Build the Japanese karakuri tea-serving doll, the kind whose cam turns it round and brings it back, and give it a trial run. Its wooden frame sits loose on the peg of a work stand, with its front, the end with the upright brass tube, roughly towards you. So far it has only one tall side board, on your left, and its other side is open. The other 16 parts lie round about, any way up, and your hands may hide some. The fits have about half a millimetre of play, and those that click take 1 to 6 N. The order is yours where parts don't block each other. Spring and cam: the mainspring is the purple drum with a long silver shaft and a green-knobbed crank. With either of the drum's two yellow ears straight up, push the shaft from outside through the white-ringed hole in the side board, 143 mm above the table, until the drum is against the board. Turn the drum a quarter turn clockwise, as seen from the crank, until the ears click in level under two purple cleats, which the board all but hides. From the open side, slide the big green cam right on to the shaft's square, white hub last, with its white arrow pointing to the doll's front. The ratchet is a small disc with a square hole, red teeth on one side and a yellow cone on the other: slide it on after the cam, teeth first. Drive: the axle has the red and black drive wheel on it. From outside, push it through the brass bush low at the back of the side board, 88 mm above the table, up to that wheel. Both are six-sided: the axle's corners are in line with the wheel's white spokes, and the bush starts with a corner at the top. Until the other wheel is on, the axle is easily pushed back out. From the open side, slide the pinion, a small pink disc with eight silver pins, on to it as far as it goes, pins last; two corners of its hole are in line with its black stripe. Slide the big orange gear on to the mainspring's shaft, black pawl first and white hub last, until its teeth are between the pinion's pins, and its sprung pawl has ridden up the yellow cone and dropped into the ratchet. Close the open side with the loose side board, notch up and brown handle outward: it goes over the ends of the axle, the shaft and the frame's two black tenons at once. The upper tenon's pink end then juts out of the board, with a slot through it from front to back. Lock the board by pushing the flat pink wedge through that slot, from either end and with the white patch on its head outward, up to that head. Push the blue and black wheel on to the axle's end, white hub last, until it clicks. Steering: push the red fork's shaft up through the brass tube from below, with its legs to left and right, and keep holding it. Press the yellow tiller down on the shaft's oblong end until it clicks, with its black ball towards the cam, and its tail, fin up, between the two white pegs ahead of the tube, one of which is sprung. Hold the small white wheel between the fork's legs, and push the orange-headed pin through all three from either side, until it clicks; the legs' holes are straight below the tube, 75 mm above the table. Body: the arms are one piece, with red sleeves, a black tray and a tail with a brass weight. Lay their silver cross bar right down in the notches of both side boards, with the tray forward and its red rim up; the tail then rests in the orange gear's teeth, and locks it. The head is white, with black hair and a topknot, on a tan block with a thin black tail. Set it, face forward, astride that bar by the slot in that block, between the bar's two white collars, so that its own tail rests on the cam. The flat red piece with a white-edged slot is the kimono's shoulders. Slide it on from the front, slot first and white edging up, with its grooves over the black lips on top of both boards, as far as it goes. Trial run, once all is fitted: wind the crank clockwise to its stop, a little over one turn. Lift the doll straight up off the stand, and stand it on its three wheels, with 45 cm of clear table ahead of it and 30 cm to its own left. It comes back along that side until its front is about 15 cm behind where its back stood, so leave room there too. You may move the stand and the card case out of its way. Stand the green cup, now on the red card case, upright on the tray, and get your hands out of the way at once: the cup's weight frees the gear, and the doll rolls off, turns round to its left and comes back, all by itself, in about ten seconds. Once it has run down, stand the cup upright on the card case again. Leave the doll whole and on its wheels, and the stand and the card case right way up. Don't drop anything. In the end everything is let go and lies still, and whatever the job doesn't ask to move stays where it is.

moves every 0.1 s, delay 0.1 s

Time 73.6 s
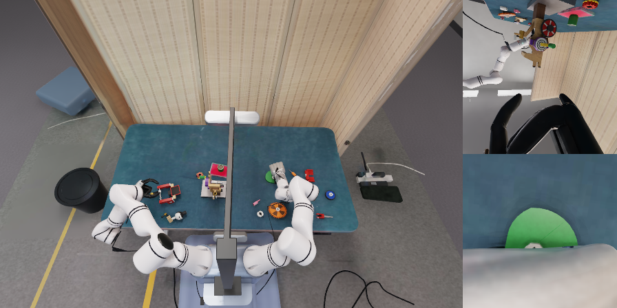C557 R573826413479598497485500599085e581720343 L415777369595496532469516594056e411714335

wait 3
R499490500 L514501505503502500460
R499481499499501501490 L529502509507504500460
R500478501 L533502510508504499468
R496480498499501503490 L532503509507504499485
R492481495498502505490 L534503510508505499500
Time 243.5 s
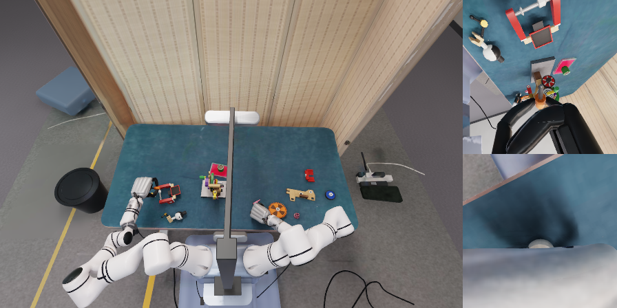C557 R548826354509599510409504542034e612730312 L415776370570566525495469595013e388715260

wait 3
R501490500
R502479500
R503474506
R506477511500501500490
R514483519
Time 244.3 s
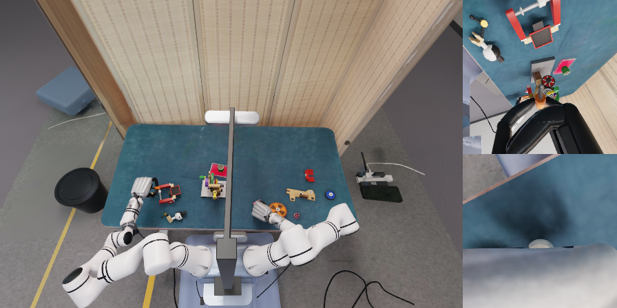C557 R551818356511599509410506543034e615723313 L415776370570566525495469595013e388715260

R518487523
R523494528
R524499529
R521500525
R522501524
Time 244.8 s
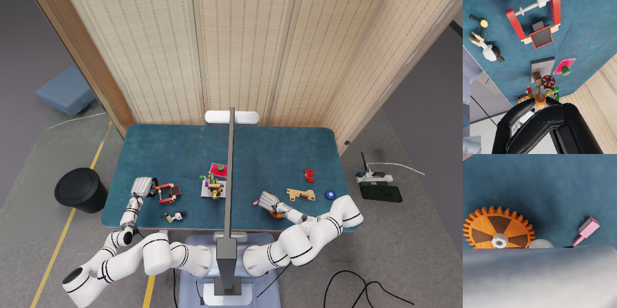C557 R561816368510599508410505543034e614715317 L415776370570566525495469595013e388715260

R522502525
R521502524
R516504520
R512505516
R510505513
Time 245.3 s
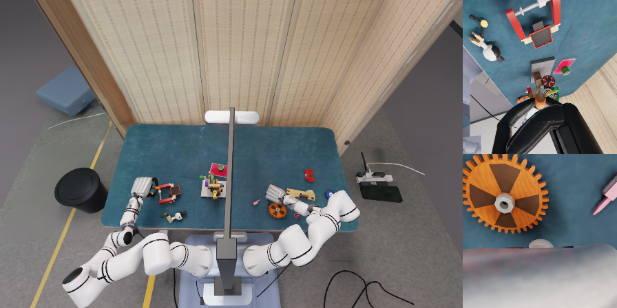C557 R570818377510599509410505543034e612714321 L415776370570566525495469595013e388715260

R508504510
R504502505
R502502504
R501504504
R502505505
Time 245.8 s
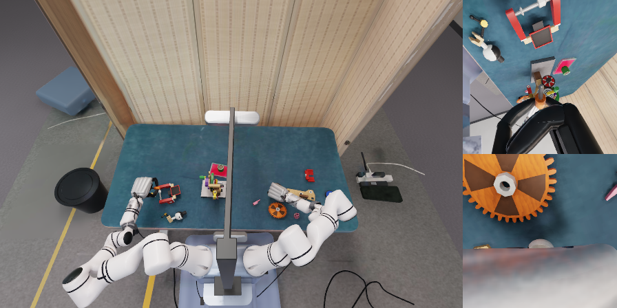C557 R573820381511599509410506543034e611716323 L415776370570566525495469595013e388715260

R503504505
R502504504
R502504504500498500490
R501503502
R501500502
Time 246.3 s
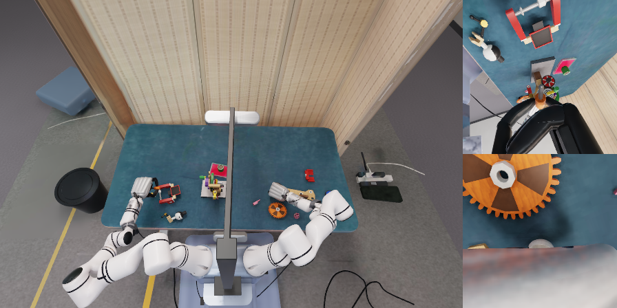C557 R575823383510599509410506542034e609719324 L415776370570566525495469595013e388715260

hold
R498499500
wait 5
R499503501501500501490
R499506501
R500506500
R501505501
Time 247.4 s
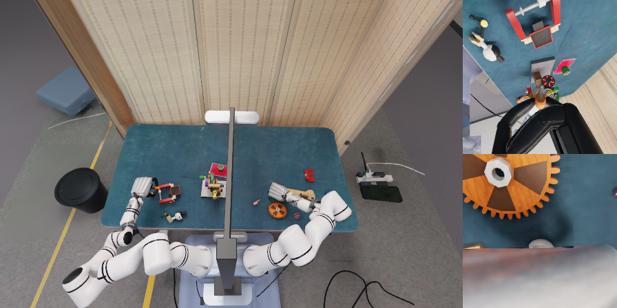C557 R574824383509599510409504542034e608721324 L415776370570566525495469595013e388715260

R501506501
R501506500
R501506499
R502503499
R502502499
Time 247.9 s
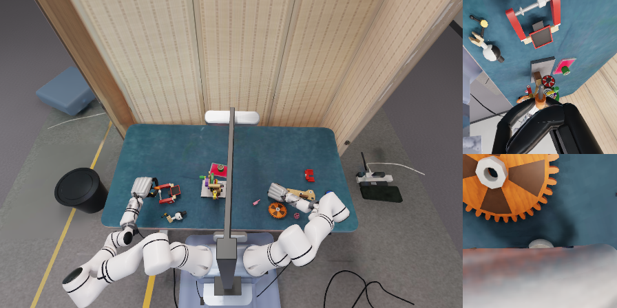C557 R574826384509599510409504542034e608723324 L415776370570566525495469595013e388715260

R502501500
R502501500
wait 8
R500500499500501500518
R500499499500501500518
R500499499499500501520
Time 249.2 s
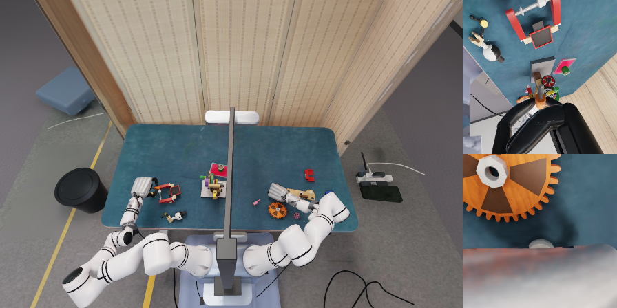C557 R574826383510599510410505542036e608723323 L415776370570566525495469595013e388715260

R499497501500500501511
R499497503501500500506
R498497503
R498497503
R499498502
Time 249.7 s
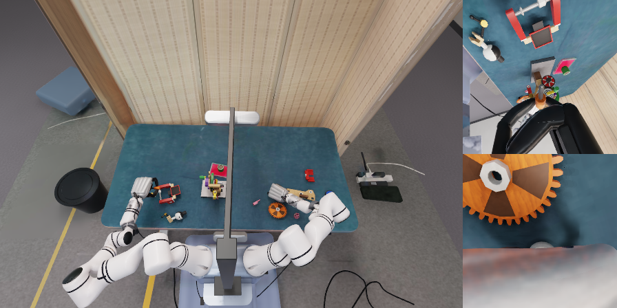C557 R574827383509599509410505543046e608722323 L415776370570566525495469595013e388715260

R498492501
R498486500
R498482499
R498480498499501501500
R499481499497504504500
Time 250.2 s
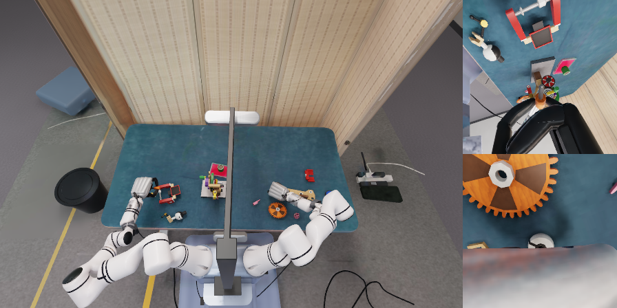C557 R574820383509599509410504543046e610718324 L415776370570566525495469595013e388715260

R500483500495506506500
R502488501493509507500
R503491502492511508500
R504494503490512510500
R504496504490512510500
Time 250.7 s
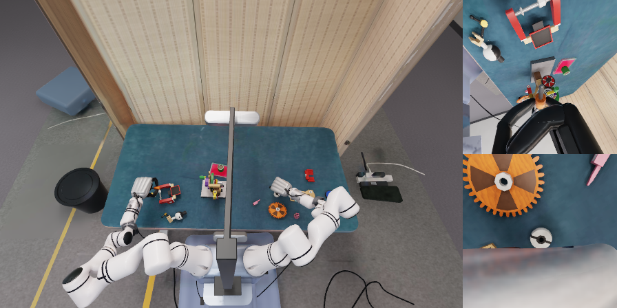C557 R574813383495600497417498556046e611710324 L415776370570566525495469595013e388715260

R507497504491512509500
R508497503490513509500
R508497504491513509500
R507497504491512509500
R506498503491513507500
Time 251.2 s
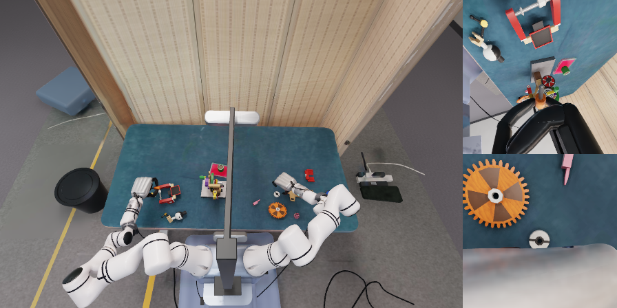C557 R576811385470594481436495576046e611707324 L415776370570566525495469595013e388715260

R507498504492515505500
R502500501492516505500
R501500500492517504500
R500501498492518503500
R500501498492518503500
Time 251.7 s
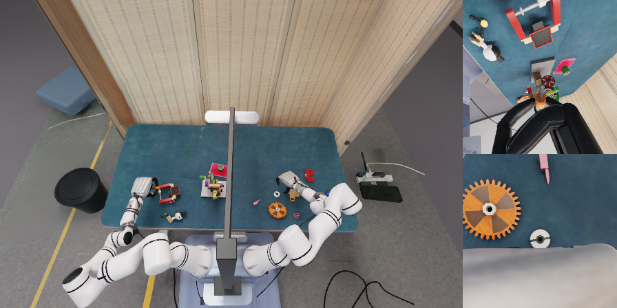C557 R579811387459589480461503592046e610703325 L415776370570566525495469595013e388715260

R498501497491519503500
R499500499492518502500
R498501497492518503500
R501502497492518502500
R500502498494518503500
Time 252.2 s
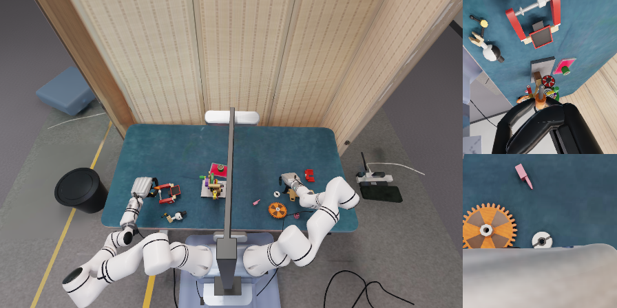C557 R579811386449584483494516599046e606699329 L415776370570566525495469595013e388715260

R501502498496518503500
R501505495498518503500
R500506495501518504500
R500507493503517505500
R500506493505517505500
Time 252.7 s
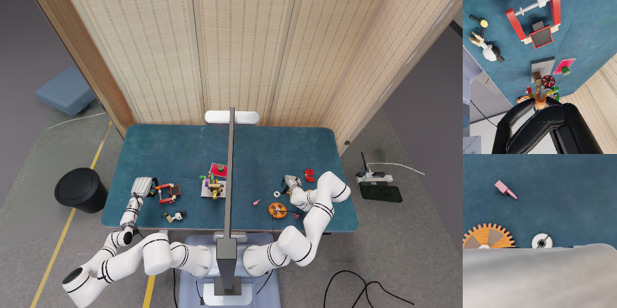C557 R579813385441580499522518596046e601700334 L415776370570566525495469595013e388715260

R499507492506518505500
R499507493506518505500
R499507493506518505500
R500506494506518506500
R499507493506518506500
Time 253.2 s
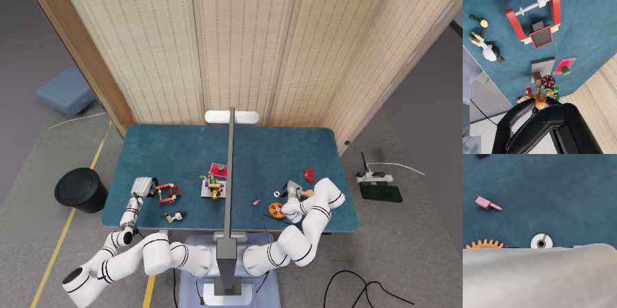C557 R579816381438572530553511584046e601714333 L415776370570566525495469595013e388715260

R500507493506518505500
R500504496503510503500
R502503498503509502500
R502503498505513503500
R500505495504511503500
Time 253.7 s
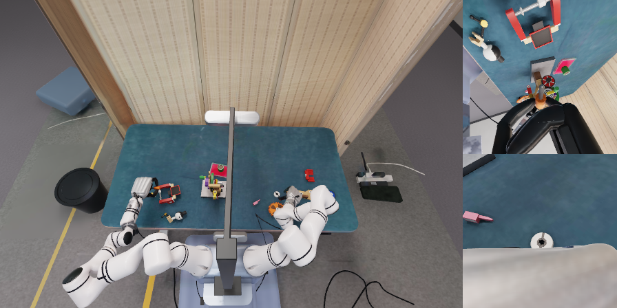C557 R579819379443565550571509569046e599726331 L415776370570566525495469595013e388715260

R501504496504511503500
R502505496505514504500
R501505496504512503500
R501502499502505501500
hold
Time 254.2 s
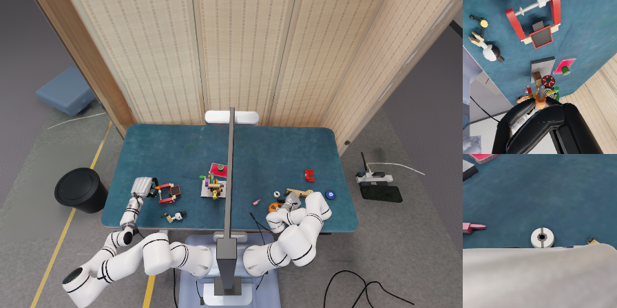C557 R579821377449559563582509557046e596734328 L415776370570566525495469595013e388715260

hold
hold
R497504506
R493508511500502500500
R491508510
R493507508
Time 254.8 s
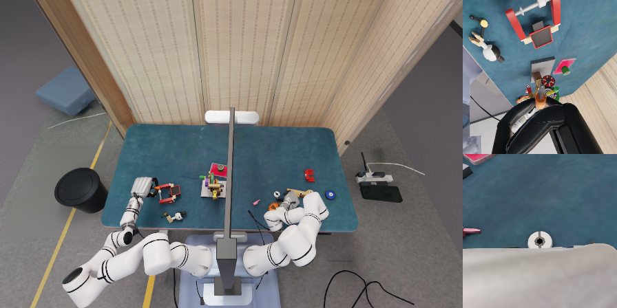C557 R578823380451558565583509555046e594736329 L415776370570566525495469595013e388715260

R495506507
R495505506
R496505505
R497503503
R496503503
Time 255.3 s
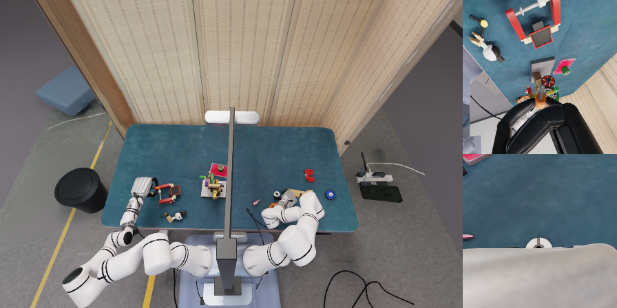C557 R576825383451558565583509555046e591738330 L415776370570566525495469595013e388715260

R496504503
R496503502
R498502502
R498501501500500500490
R499501500500500500490
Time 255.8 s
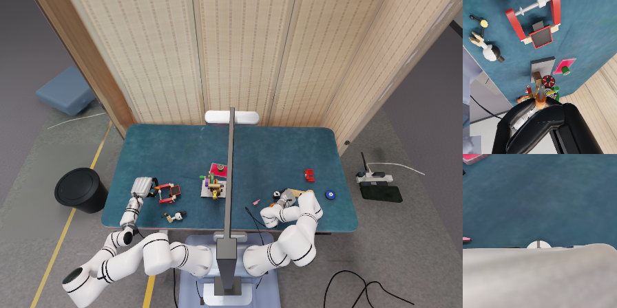C557 R575826384451558565583509555046e590739330 L415776370570566525495469595013e388715260

hold
hold
hold
hold
R499501500500500500461
R498501501500500500461
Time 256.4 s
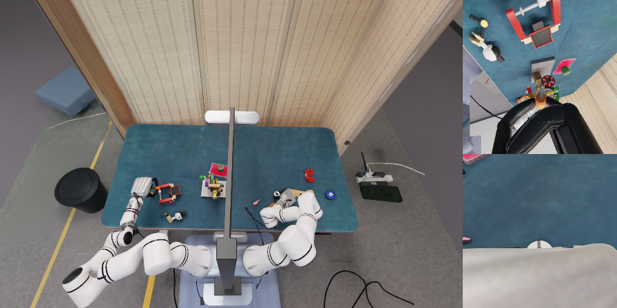C557 R575826384451558565583509555034e589739330 L415776370570566525495469595013e388715260

R499501501500500500470
R499501500499500500470
R500501500499500500470
hold
hold
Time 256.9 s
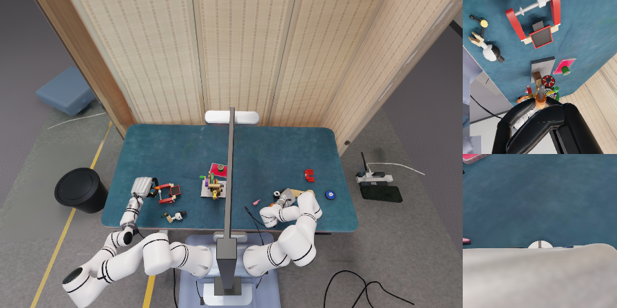C557 R574826384451558565583509555034e589738330 L415776370570566525495469595013e388715260

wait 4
R499488499 L500500501496497493491
R499476499500500501490 L501500502492494487491
R496472502500501504490 L503499503491493485491
R494476502498501506490 L504499503491493484491
R490482503496501510490 L503499503491493484491
R487487503495501514490 L503500503490493485491
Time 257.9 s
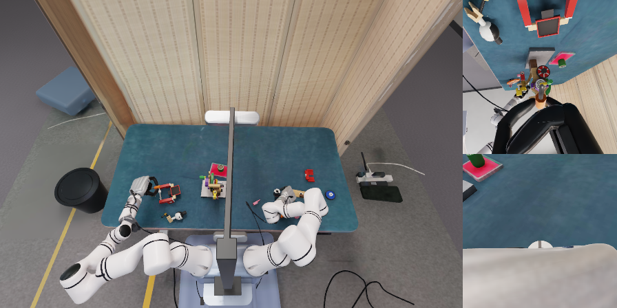C557 R573817384448557563583516553034e594731332 L415776371582552526478486597013e387711263

R484491502494502516490 L502499503490493486491
R483493503493502517490 L501498503491493486491
R482494504493502518490 L501499502491493486491
R484494504493502518490 L501501502490493486491
R485494504493502518490 L500501502491493486491
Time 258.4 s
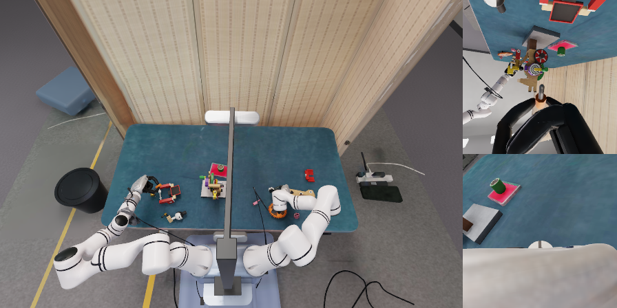C557 R564814385434547558575547547034e603721329 L417776372590532531465511593013e384700273

R486494506494503518490 L500500502491493486491
R485494506494503518490 L501501502490493486491
R485494505494503517490 L501500503490493487491
R486494506494503517490 L500500503491493486491
R486494505493503518490 L500500503491493486491
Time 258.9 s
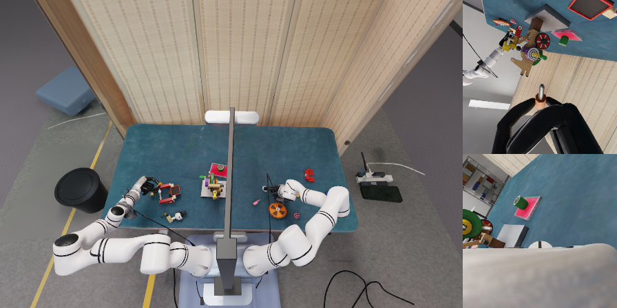C557 R555811386423531556556574537034e608716326 L417776374591513539459537583013e384693281

R487494507493504518490 L500501502491493486491
R487494507493504517490 L501500502491493486491
R487495506493504517490 L501500502490493486491
R487496506493504518490 L501500503491493486491
R494498505495504511490 L501499503491493486491
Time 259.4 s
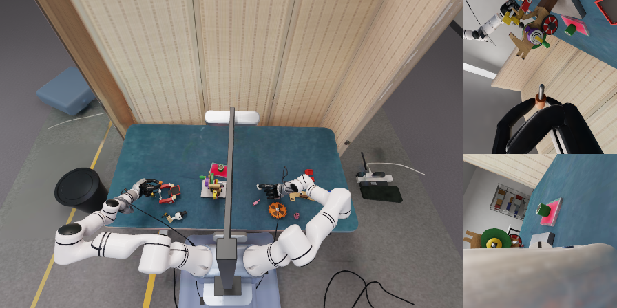C557 R547809388417512554530592525034e609717325 L418776375586497551461561569013e385689288

R500499503498504503490 L501500502491493485491
L501500503491493485491
R500500498 L501501502491493485491
R501501498 L503500502491493486491
R501501498 L503500502491493485491
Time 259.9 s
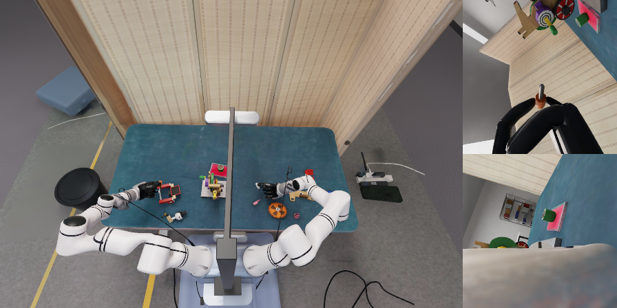C557 R546808389419508557525595522034e609720324 L418776376573483566474583550013e386689294

R500501498 L504501503491493486491
L504502504490492486491
L509504506491491487491
L512507508491490489491
L518511510490489491491
